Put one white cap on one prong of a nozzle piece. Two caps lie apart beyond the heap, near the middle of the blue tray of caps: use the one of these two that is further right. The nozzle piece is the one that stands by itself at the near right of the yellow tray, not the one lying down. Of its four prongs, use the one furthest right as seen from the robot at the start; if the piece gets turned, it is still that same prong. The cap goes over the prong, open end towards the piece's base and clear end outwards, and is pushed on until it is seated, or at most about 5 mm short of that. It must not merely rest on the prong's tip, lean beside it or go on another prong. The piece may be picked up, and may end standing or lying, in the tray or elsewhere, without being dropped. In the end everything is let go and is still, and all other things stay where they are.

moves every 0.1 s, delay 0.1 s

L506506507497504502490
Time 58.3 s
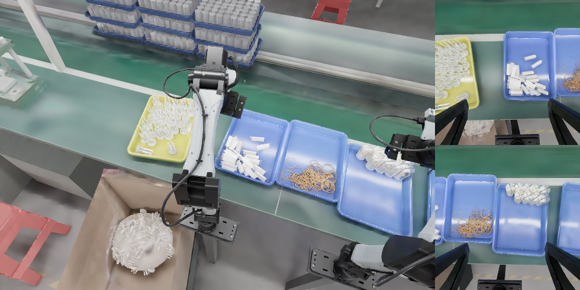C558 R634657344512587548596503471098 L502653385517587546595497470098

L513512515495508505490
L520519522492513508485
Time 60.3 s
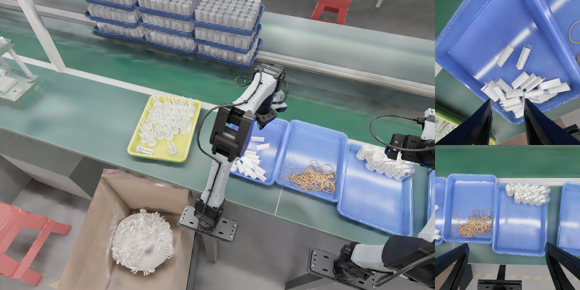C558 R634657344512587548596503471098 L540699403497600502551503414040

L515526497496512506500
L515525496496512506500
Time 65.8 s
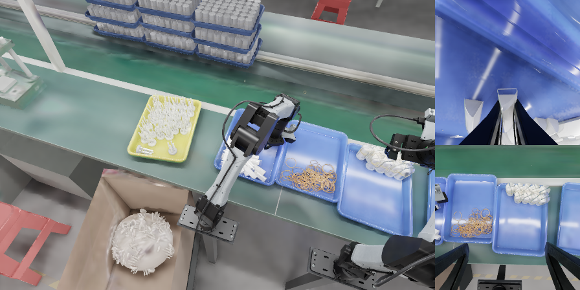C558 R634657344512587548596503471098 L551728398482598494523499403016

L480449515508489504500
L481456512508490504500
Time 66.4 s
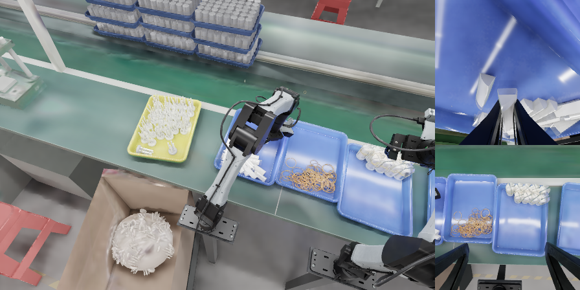C558 R634657344512587548596503471098 L547722400477597495530502405016

L496474505505498499500
L497476505505498498500
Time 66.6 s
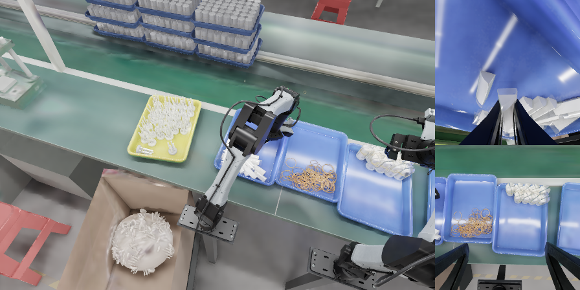C558 R634657344512587548596503471098 L547720400477597496530504405016

L498483504504498499500
L498493502
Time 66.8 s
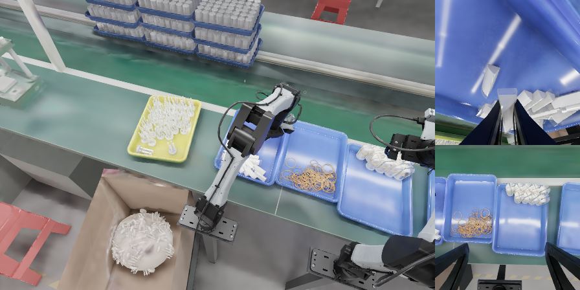C558 R634657344512587548596503471098 L546715401479598500531507405016

L499502500
L500505499
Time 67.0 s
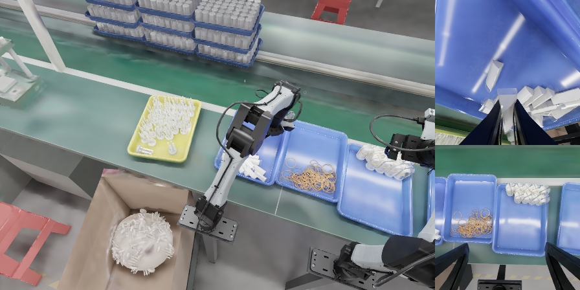C558 R634657344512587548596503471098 L546714401478598500532507406016

L500505500
L500505500
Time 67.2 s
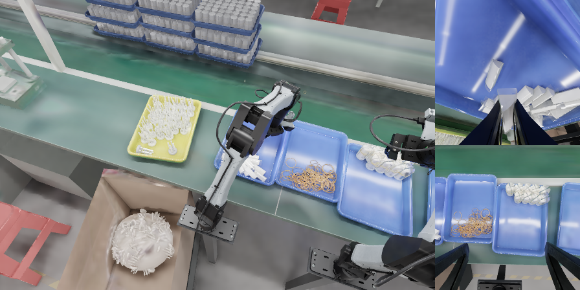C558 R634657344512587548596503471098 L546714401478598500532507406016

L500505500
L500505500
L500505500
L500505500
L500505500
L500505500
L500504500
L500503500
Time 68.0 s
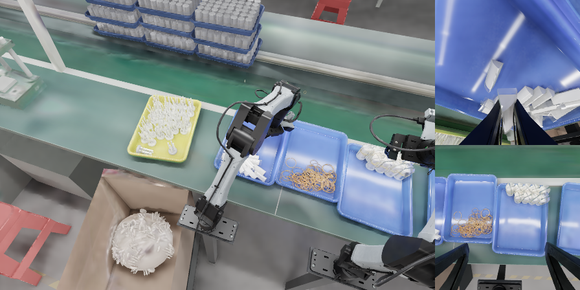C558 R634657344512587548596503471098 L546715401478598500532507406016

hold
hold
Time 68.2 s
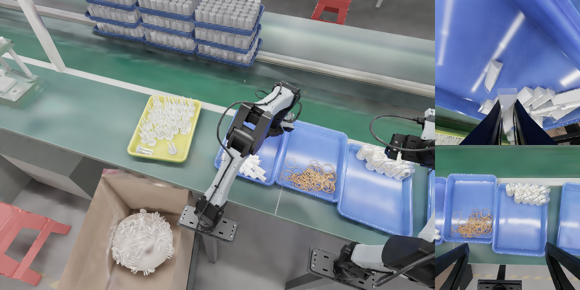C558 R634657344512587548596503471098 L546715401478598500532507406016

hold
L490499506503496502500
L480497513507491504500
L468494519512485507500
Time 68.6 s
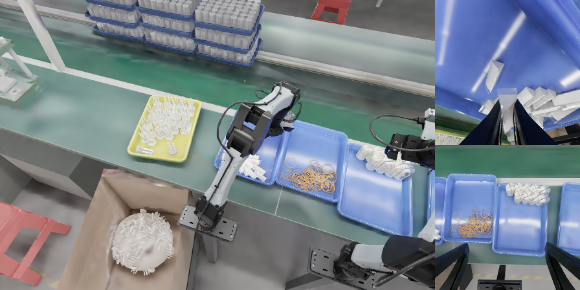C558 R634657344512587548596503471098 L544716403477597500534509406016

L462490522515482509500
L460484523518480509500
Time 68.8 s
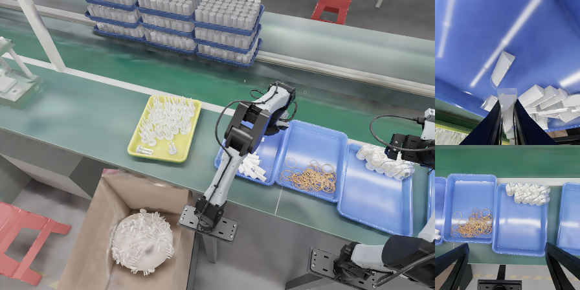C558 R634657344512587548596503471098 L538717405471596502542514410016

L461478524521480509500
L460474523523480509500
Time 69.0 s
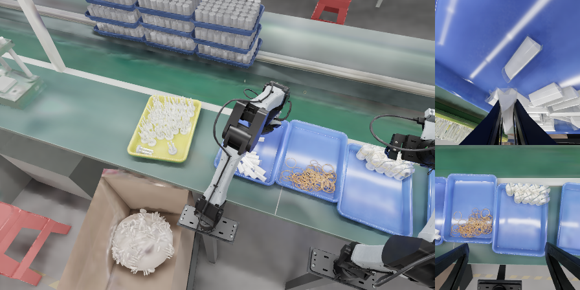C558 R634657344512587548596503471098 L531717408465594504549522416016

L459471522524480508500
L458471521525479508500
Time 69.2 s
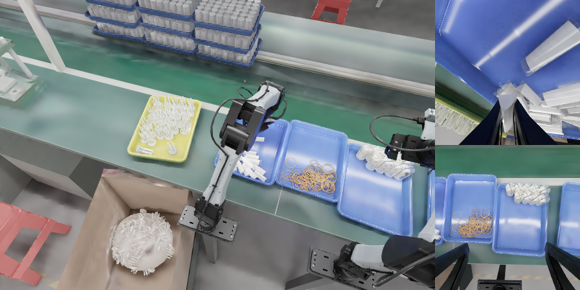C558 R634657344512587548596503471098 L525716411459591509555532423016

L458471520525479509500
L458472518525480509500
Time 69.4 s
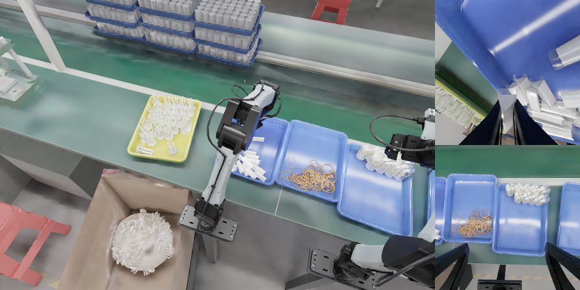C558 R634657344512587548596503471098 L518714413454588512561541432016

L458472516525480509500
L458472513526480509500
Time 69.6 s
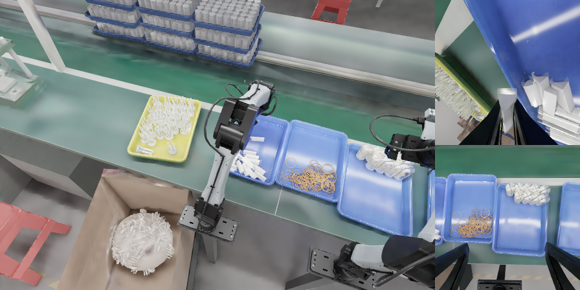C558 R634657344512587548596503471098 L511712414448584515564550442016

L458470513527481510500
L458470511528481510500
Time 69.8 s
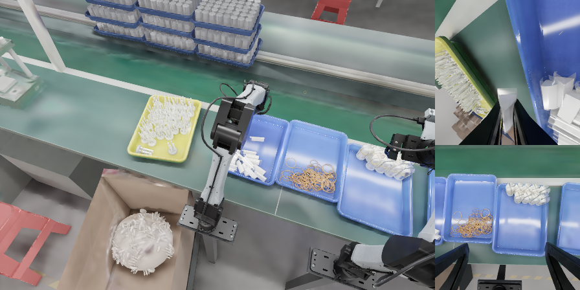C558 R634657344512587548596503471098 L504711415442580517566558453016

L458470510528481510500
L458471508528481510500
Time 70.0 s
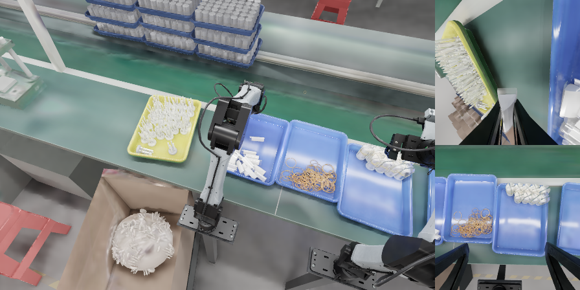C558 R634657344512587548596503471098 L498709415436575519567566465016

L458471506529482511500
L459471504529482512500
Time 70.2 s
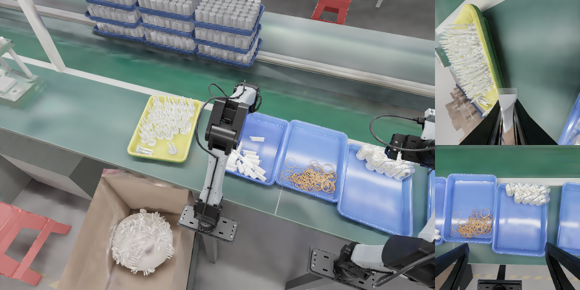C558 R634657344512587548596503471098 L491708415431569519566572478016

L459471502529483512500
L460471501530483512500
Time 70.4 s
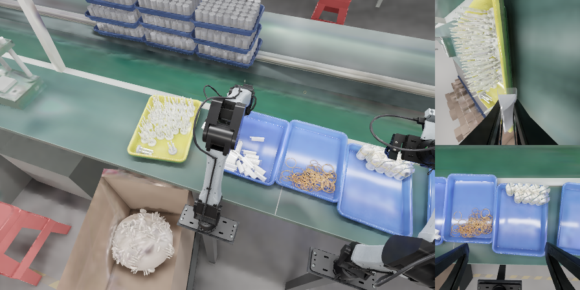C558 R634657344512587548596503471098 L485707415425563520563577490016

L460471499530484512500
L462470497531484513500
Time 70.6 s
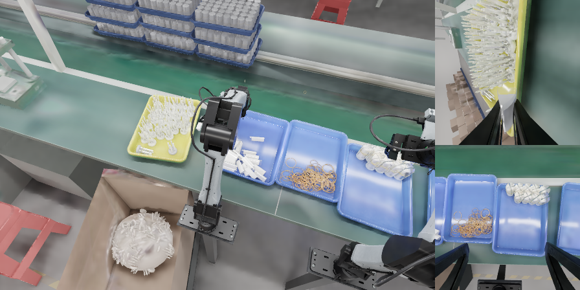C558 R634657344512587548596503471098 L478706413420557519558581503016

L463470496532484514500
L464471493532485515500
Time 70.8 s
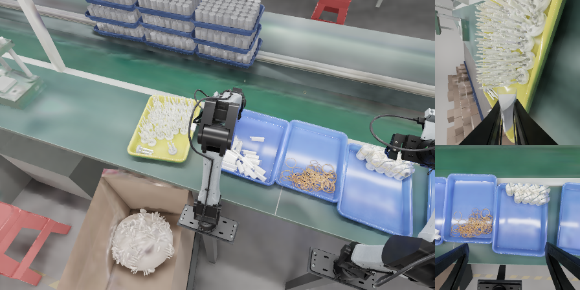C558 R634657344512587548596503471098 L473705411415550518553584516016

L467472492531486514500
L476473495525490511500
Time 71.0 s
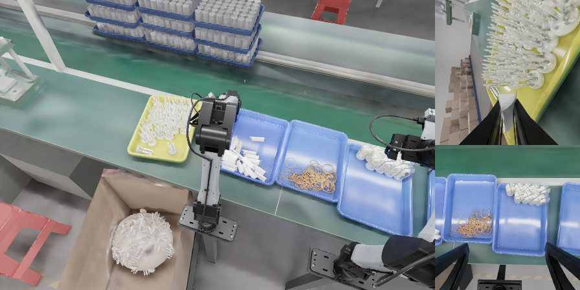C558 R634657344512587548596503471098 L467704409411542516545585528016

L481472496524491511500
L484473495522493510500
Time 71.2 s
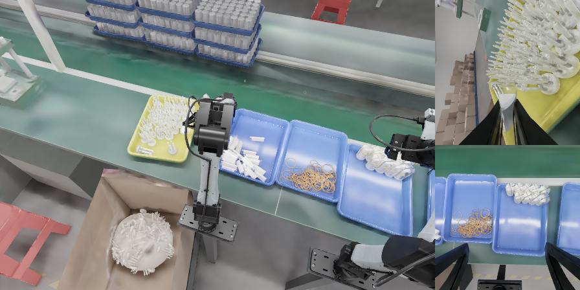C558 R634657344512587548596503471098 L464703408409538515541584537016

L484475493520493510500
L485476493518494509500
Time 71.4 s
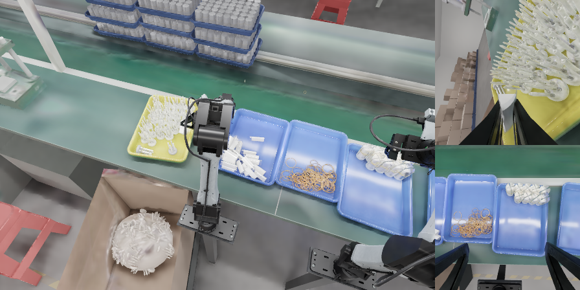C558 R634657344512587548596503471098 L462703406407533514536583543016

L489477497516495508500
L492478497515496507500
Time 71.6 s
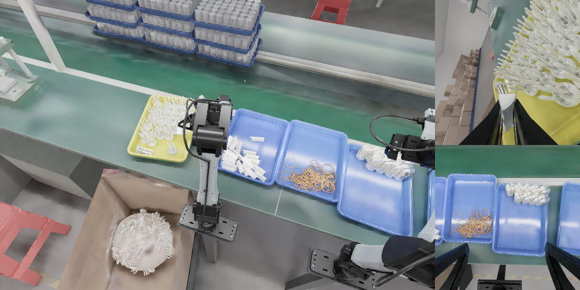C558 R634657344512587548596503471098 L460702405406530513533582547016

L492478496514497507500
L491480495513496507500
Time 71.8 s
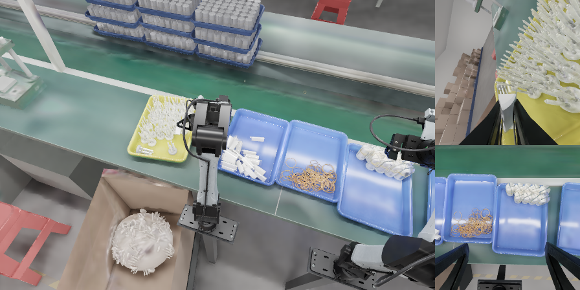C558 R634657344512587548596503471098 L459701405405528513530581551016

L491479494513496507500
L491479496513496507500
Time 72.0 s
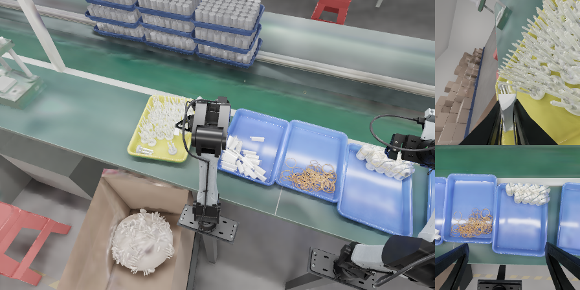C558 R634657344512587548596503471098 L458701404404526512528580554016

L494481496511497506500
L496482497509498505500
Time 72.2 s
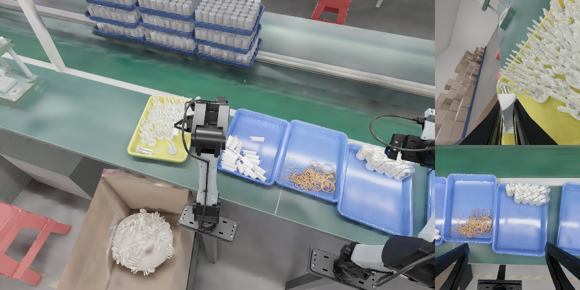C558 R634657344512587548596503471098 L457701403403524511526579556016

L498482499508499504500
L499482499507500504500
